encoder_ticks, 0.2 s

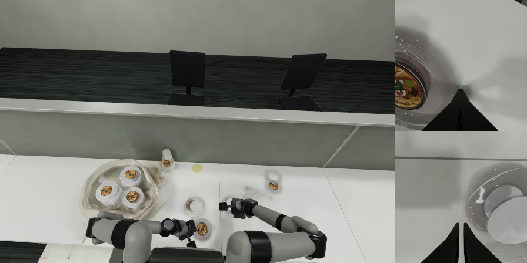R joints -49 69 -78 -115 1 30 -39, 347 -223 66, 8 14 -99, 100 2 8, 5. L joints -37 50 -90 -122 -60 14 -51, 243 21 16, 11 -22 -97, -41 88 -25, 0. Camera -101 -22 1197, 69 3 -72, 6 -100 2
1489,2835,1160,735,2054,2389,1600,5,1630,2618,1020,662,1367,2204,1465,0

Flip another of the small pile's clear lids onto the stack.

1508,2911,1164,716,2091,2279,1657,0,1634,2603,1024,665,1368,2217,1456,0
